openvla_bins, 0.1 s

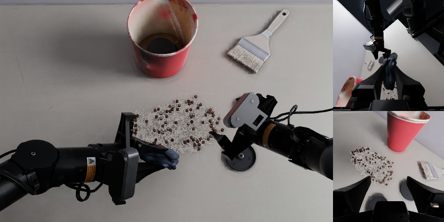R 140 17 821, -51 -23 83, 64 -74 19, 93. L -14 86 667, 86 2 51, -13 97 20, 25. Camera 850, -1 -40 -92

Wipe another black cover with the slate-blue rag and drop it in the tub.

133 136 129 123 125 124 240 128 128 128 128 128 128 0
